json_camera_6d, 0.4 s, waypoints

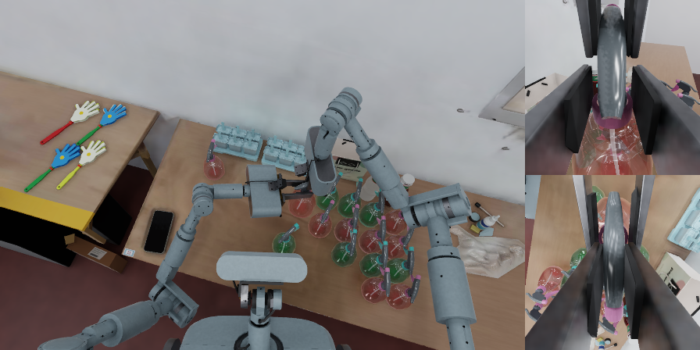R 140 24 1008, -2 44 90, -11 -89 44, 14. L 131 42 1042, 98 -2 22, 11 89 -43, 29. Camera 1336, 2 -44 -90
{"right": {"position": [0.140, 0.024, 1.008], "rotation": [-0.994, 0.091, -0.067, -0.112, -0.892, 0.439], "gripper": 0.014}, "left": {"position": [0.131, 0.042, 1.042], "rotation": [0.186, -0.448, -0.874, 0.111, 0.894, -0.434], "gripper": 0.029}}

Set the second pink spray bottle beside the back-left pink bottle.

{"right": {"position": [0.139, 0.023, 1.006], "rotation": [-0.994, 0.091, -0.067, -0.112, -0.892, 0.438], "gripper": 0.053}, "left": {"position": [0.131, 0.042, 1.042], "rotation": [0.186, -0.448, -0.874, 0.111, 0.894, -0.434], "gripper": 0.000}}
